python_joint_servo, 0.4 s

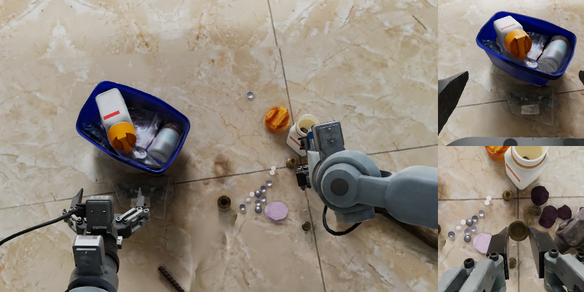R joints -13 44 -60 104 114 -18 60, 414 -160 149, 31 0 -95, 4 -100 1, 21. L joints 91 -70 -26 -114 -17 29 -5, 423 213 213, 80 -12 -59, -14 -99 1, 101. Camera 104 67 1436, 29 -5 -96, -15 -99 0
right.servo_j([-0.231, 0.760, -1.056, 1.810, 1.990, -0.314, 1.040])
right.gripper.move(0.021)
left.servo_j([1.589, -1.228, -0.447, -1.991, -0.304, 0.498, -0.082])
left.gripper.move(0.101)

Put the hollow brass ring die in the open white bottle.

right.servo_j([-0.200, 0.849, -0.970, 1.607, 2.006, -0.298, 1.017])
right.gripper.move(0.009)
